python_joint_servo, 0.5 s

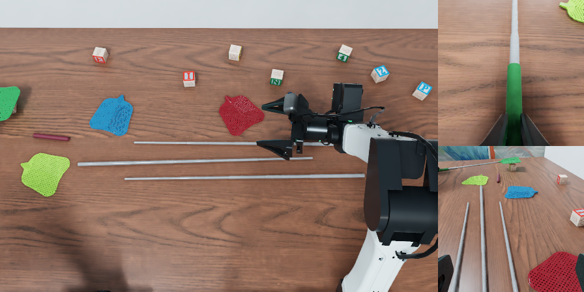R joints -1 116 61 0 -78 -54, 393 -102 127, 16 97 -17, 99 -16 0, 91. L joints 93 132 72 -46 62 104, 122 590 22, 89 -5 -45, -4 -100 4, 12. Camera 3 -16 893, 41 2 -91, 1 -100 -2
right.servo_j([-0.024, 2.019, 1.056, 0.007, -1.355, -0.951])
right.gripper.move(0.091)
left.servo_j([1.627, 2.301, 1.251, -0.804, 1.076, 1.821])
left.gripper.move(0.012)

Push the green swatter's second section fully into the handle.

left.servo_j([1.604, 2.292, 1.209, -0.756, 1.060, 1.778])
left.gripper.move(0.000)
